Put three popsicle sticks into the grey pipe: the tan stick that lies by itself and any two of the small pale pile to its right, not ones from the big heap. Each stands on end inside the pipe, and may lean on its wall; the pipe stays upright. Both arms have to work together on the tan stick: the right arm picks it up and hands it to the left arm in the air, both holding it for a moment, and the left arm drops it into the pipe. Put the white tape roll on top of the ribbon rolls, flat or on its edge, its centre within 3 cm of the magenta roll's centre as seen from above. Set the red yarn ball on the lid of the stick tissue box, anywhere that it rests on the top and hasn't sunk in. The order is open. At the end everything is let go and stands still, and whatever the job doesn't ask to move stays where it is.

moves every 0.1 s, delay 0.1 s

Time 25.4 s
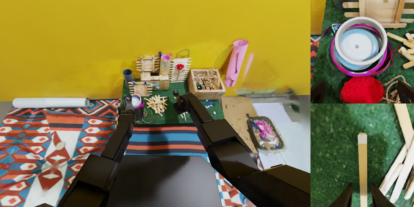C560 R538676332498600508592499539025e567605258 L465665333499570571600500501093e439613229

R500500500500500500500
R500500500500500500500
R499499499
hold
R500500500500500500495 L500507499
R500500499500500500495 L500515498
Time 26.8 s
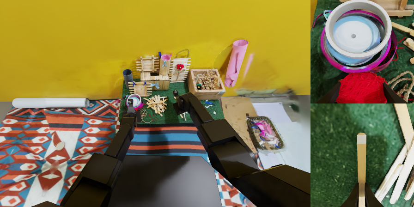C560 R538676332498600509592499539008e567605258 L466672332499571571600500501048e441613230

L499499500501500500460
hold
hold
R498492501
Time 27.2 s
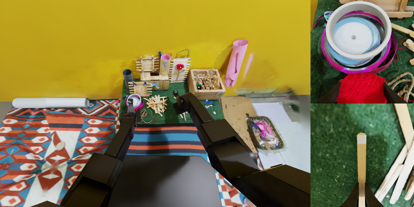C560 R538676332498600509592499539008e567605258 L466672332499570571600500501048e441613230

R497484504
R495474509502499502500 L499493498500501501490
R494469510503499503500 L499485497500502501490
R494472509506498504500 L500471497502504500490
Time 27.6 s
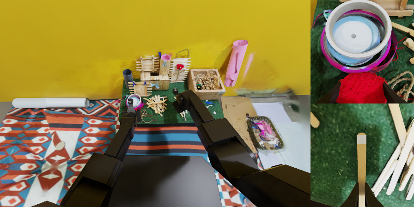C560 R537670333498600507592499540008e567605258 L466671332499571570600499501048e440613230

R496477507508496505500 L499462496503506501490
R499485501506497504500 L498465496503506502490
R505491498505497503500 L506466505503507501490
R506491499505497504500 L513466512502508501490
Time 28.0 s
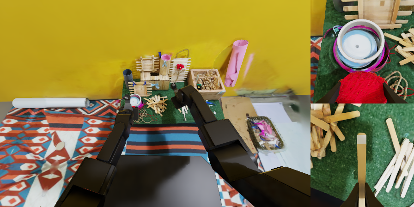C560 R532662336491598515589501546008e567606256 L465660331503571571600499497048e437612227

R506490499505497503500 L515465517503508501490
R505490499506497503500 L518466527505509501490
R504490499506497504500 L519472530504509501490
R505491498505497504500e516499493 L519479530502508501490
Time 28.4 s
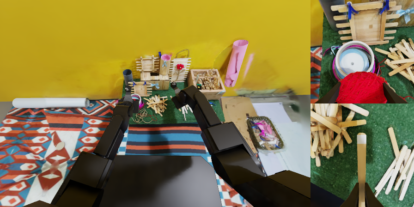C560 R531658336486597521586502551008e570606253 L467650337508569572600499491048e435612231

R505490499505497503500e516499494 L519482529501508501490
R506490499506495502500 L520487527500508502490
R501491498506495504500 L521487526500508501490
R502492497505496503500 L521488528500507501490
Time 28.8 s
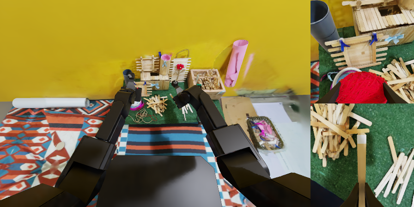C560 R530653336477593529583503556008e574606251 L472640351514567573598499482048e435609245

R502491497505496503500 L520489530500507502490
R502491498505496503500 L523491529500507501490
R502491498505496503500 L521496530500506501490
R502491497506496503500 L520500531499505501490
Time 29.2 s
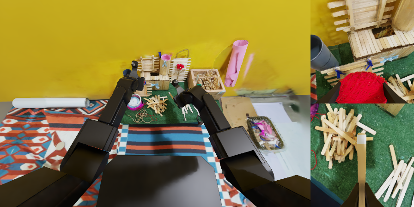C560 R529650336471590533579503561008e576606249 L476634363518566573597500477048e436605256

R502491497506496503500 L518502531498504502490
R503493496504496502500 L518505531499504502490
R504494497503497502500 L517510531499503502490
R503495498503498502500 L514514526497502502490
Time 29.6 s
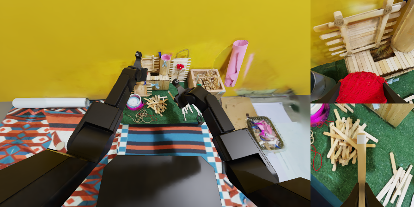C560 R527646336464585538575502566008e579606248 L481632379520564574597499474048e441598271

R505499497 L512519519497503502490
R505501497 L509521514498503503490
R506501497 L506522505497502503490
R506501498 L506520501497502503490
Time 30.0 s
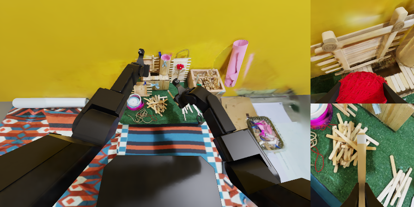C560 R526645336462584539574502567008e579606247 L483636388521565573596499474048e445591281

R506501498 L507517500498502503490
R506501498 L507514500499503503490
R506501498 L507510500499503503490
R506501498 L505510499499502503490
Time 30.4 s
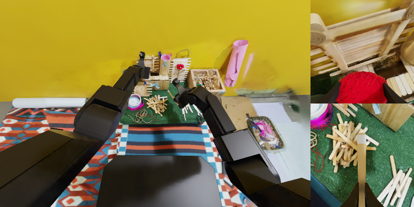C560 R527645336462584539574502567008e579606247 L483642389521566572596498474048e447589284

R504501498 L506509499500502502490
R502501498 L506510499500503502490
L506510499499503503490
L504508499499502503490
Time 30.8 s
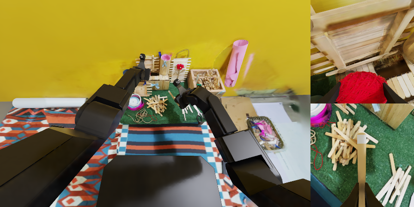C560 R528645336462584539574502567008e580606247 L484645389521566572596498474048e448587285

L505504499500502503490
L505502498500503503490
L506501499500503503490
L505500499500503503490
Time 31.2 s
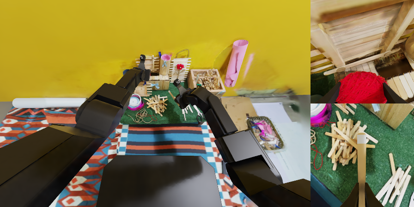C560 R528645336462584539574502567008e580606247 L484646389521566572597498474048e448586286

L505500499500503502490
L504499500500502502490
L503500500500502503490
L504499500501502503490
L505500499501502503490
